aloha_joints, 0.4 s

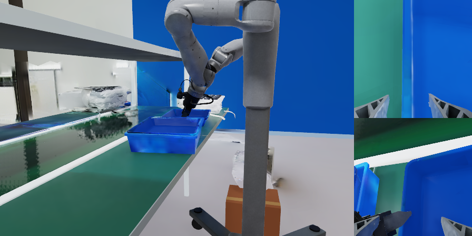R joints -43 3 10 -140 116 9 -20, 327 -142 190, 54 49 -68, 14 -85 -50, 49. L joints 177 77 -131 -113 -164 -38 29, 347 -32 42, 46 -26 -85, 11 -93 34, 31. Camera -31 1240 269, 31 -94 -17, -95 -31 -1
[3.093, 1.335, -2.289, -1.964, -2.864, -0.671, 0.500, 0.38, -0.743, 0.059, 0.181, -2.439, 2.025, 0.153, -0.358, 0.59]

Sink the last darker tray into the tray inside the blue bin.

[3.096, 1.371, -2.263, -1.925, -2.900, -0.662, 0.454, 0.00, -0.743, 0.059, 0.181, -2.439, 2.025, 0.153, -0.358, 0.60]
